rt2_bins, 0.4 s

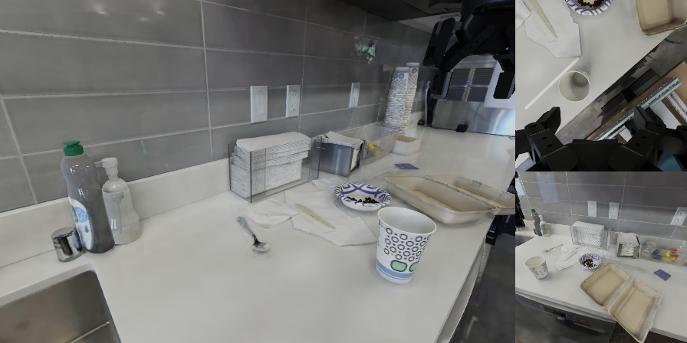R 330 -2 319, -2 1 -100, -64 -77 0, 85. Camera 228 491 341, 73 -59 -35, -63 -78 0

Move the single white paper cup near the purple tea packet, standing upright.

0 127 125 104 149 133 157 0
